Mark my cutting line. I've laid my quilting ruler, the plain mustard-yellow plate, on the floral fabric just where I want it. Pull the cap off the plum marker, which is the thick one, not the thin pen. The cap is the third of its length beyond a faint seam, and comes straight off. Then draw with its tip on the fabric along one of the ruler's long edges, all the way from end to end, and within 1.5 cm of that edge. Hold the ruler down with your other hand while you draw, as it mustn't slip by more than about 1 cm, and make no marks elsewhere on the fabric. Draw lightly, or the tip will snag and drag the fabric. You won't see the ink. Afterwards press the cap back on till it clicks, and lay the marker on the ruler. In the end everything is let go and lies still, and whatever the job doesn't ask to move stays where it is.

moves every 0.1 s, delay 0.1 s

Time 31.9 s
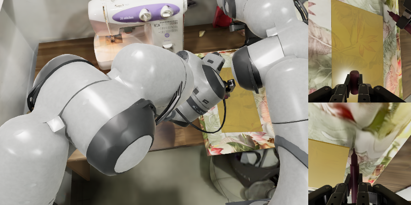C562 R600708398515577438596505529016e570612333 L566712369557580515581442502017e475587291

R500495501 L502500500
R500497500
R500498498
R500499498
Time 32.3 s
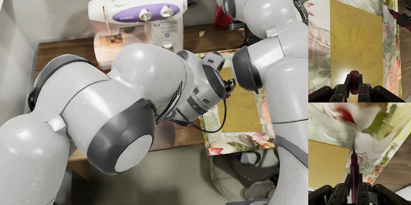C562 R600707399515577438595505529016e570613333 L566712369558580515581441502017e475588292

R499499498
R499499498
R499499498
R499499498
R499499498 L500502499
R499499498 L500505499
R499499498 L500507499
R499499498 L500509499
R499499498 L501509500
R499499499 L501509500
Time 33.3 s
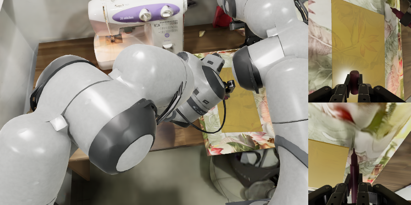C562 R600707399515577438596505529016e570613333 L566714368558580515581442501017e476589292

L501509501
L501509502
R498501500 L500508502
R499502500 L499508502
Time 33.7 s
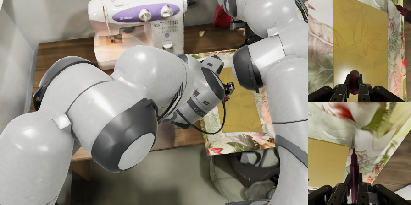C562 R600706399515577438596505529016e570612333 L566717368558580514581441501017e476590293

L500500500500500500490
hold
R501501502
R501501502
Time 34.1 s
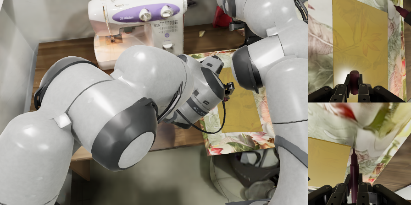C562 R599706398515577438596505529016e570612333 L566717368558580514581441501017e476591293

R501501502
R501502501 L499505499
R501503500 L497509498
R500505498 L496514497
R500507496 L494518496
R499509494 L494518496
R498510492 L494518496
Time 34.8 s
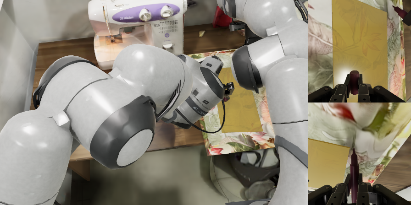C562 R600708398515577438596505529016e570611333 L566717368559579514580440501017e475591294

R498509491 L494518496
R498508490 L494518496
R499505489 L494518496
R499504489 L494518496
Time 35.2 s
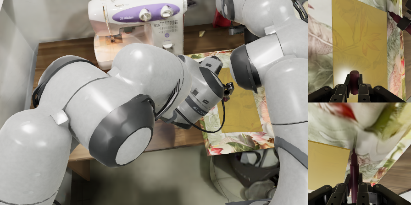C562 R599711396515577438596505529016e568610332 L566717368560579514580440501017e475591294

R500503487499500500490 L494518496
R501503485 L494517496
R502503483 L494517496
R502503481498500499490 L494518496
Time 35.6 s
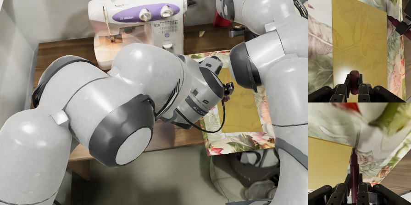C562 R599711393514577438596506529016e567607331 L566717368560579514580440501017e475591294

R502502475496500499490 L494518496
R502502470495500499490 L494518497
R503502470496499499490 L494518497
R503501471496499499490 L494518497
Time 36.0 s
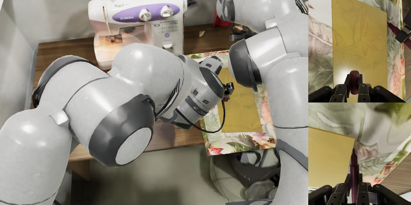C562 R599711387514575436596507528016e565603330 L566717368560579514580440501017e475591294

R503500470497499499490 L494517497
R503500470497499499490 L494517497
R503500470 L494517497
R503500471498500499490 L494517497
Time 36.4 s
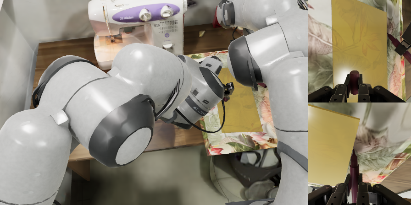C562 R599712380515573433595507529016e564599328 L566717368560579514580440501017e475591294

R503499471 L494518497
R503499471498500499490 L494518497
R503498471 L494518497
R504498471498499499490 L494517497
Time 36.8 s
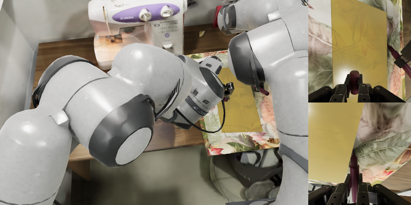C562 R599712372514571431595508529016e563594325 L566717368560579514580440501017e475591294

R504498472 L494517497
R504497472498500499490 L494518496
R504497473 L494518496
R504497473499500499490 L494518496
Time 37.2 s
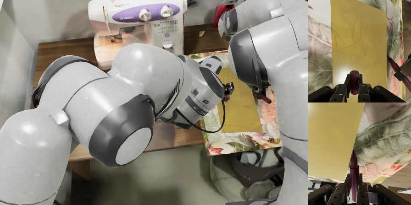C562 R600712363515569429595509529016e562590323 L566717368560579514580440501017e475591294

R504497474499500499490 L494518496
R504496473 L494518496
R504496474499500499490 L494518496
R504496474 L494518496
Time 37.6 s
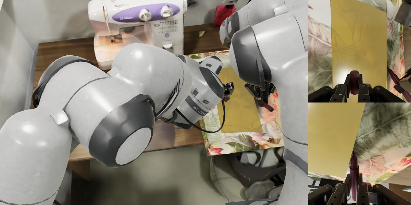C562 R600713355515568428595510529016e561586320 L566717368560579514580440501017e475591294

R505496475499500498490 L494518496
R505496475 L494518496
R505496475499500498490 L494518496
R505496476 L494518496
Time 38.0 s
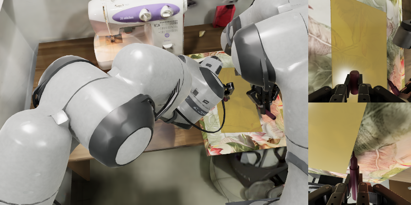C562 R600713347515566426595511529016e561583318 L566717368560579514580440501017e475591294

R505496476499500498490 L494518496
R505496477 L494518496
R505495477499501498490 L494518496
R505495477 L494518496
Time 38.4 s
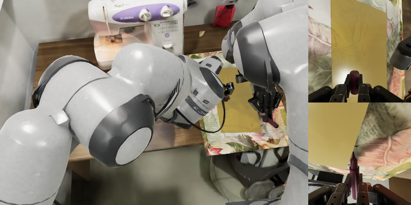C562 R600713339516564425595512530016e561580316 L566717368560579514580440501017e475591294

R506495477500501498490 L494518496
R506495478 L494518496
R506495478500501498490 L494518496
R506495478 L494518496
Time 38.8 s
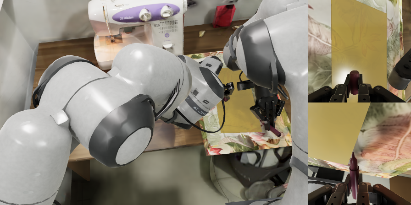C562 R600713331515563423595513530016e561577313 L566717368560579514580440501017e475591294

R507496480500501497490 L494518496
R507496482500501497490 L494518496
R507496489501501497490 L494518496
R507496492501501497490 L494518496
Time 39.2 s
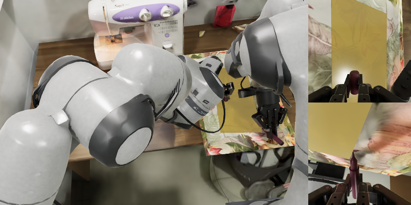C562 R601713324515561422594514530016e561575311 L567717368560579514580440501017e475591294

R508497494502501496490 L494518496
R508497495502502496490 L494517496
R508497496502502496490 L494518496
R508498496501502496490 L494518496
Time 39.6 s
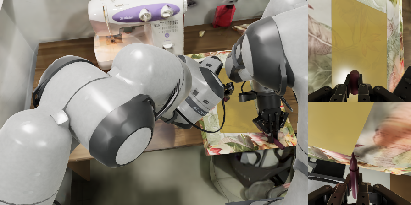C562 R601713320515560422594515530016e561573310 L567717368560579514580440501017e475591294

R509498498501502496490 L494517496
R509498499502502496490 L494517496
R509499501502501496490 L494517496
R509498503502501496490 L494518496
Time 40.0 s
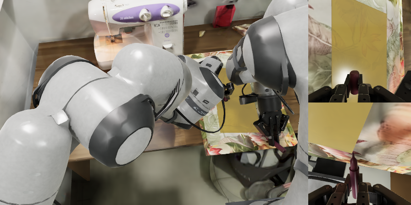C562 R601713317515560421594515530016e562573310 L567717368560579514580440501017e475591294

R508498504502502496490 L494518496
R508498505502502496490 L494517496
R508498506502502496490 L494517496
R508498506502502496490 L494517496
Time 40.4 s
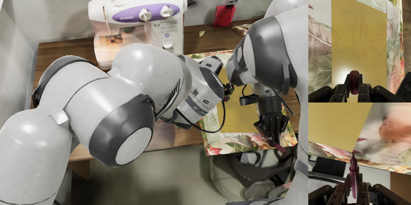C562 R601713317515560421594515530016e562572310 L567717368560579514580440501017e475591294

R507498506502502496490 L494517496
R505498505501501497490 L494517496
R503499504 L494517496
R501499503 L494517496
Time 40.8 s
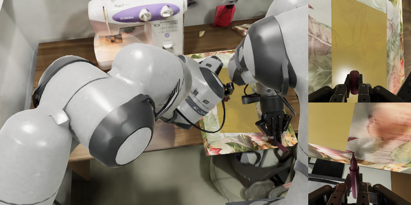C562 R603713318516561422595512529016e562572309 L567717368560579514580440501017e475591294

R500499503 L494517496
R500499503 L494517496
R500499502 L494517496
L494518496
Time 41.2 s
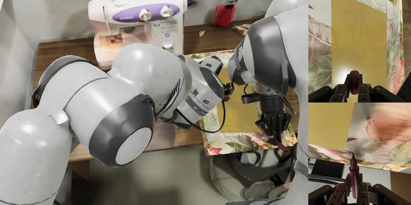C562 R603712318516561422595511529016e561572309 L567717368560579514580440501017e475591294

L494517496
L494517496
L494517496
L494518496
R500500498 L494517496
R499499497 L494517496
R498499496 L494517496
R497494496 L494517496
